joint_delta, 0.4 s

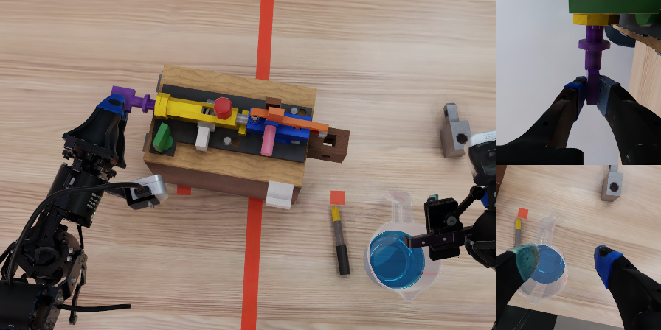R joints -13 49 1 120 44 -9 -68, 261 -223 181, 48 7 -87, 22 -97 4, 49. L joints -1 -24 18 63 63 33 -12, 366 171 149, 96 -29 1, 1 0 -100, 8. Camera 128 1 819, 24 1 -97, 6 -100 0

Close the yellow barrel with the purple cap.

R500500500500500500500501 L510517483514521486500492
